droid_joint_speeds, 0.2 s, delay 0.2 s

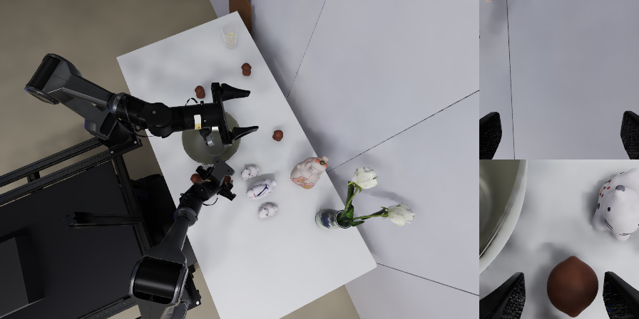R joints 53 110 -55 -58 19 79, 290 -4 54, 45 24 -86, 44 -90 -2, 57. L joints -45 89 -74 81 33 92, 408 65 375, 95 -20 -23, 21 98 1, 87. Camera 279 -163 953, 10 21 -97, 91 -41 0

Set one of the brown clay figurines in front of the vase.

[0.00, -0.01, 0.01, -0.03, -0.01, 0.03, 0.50, 0.00, 0.00, 0.00, 0.00, 0.00, 0.00, 0.11]
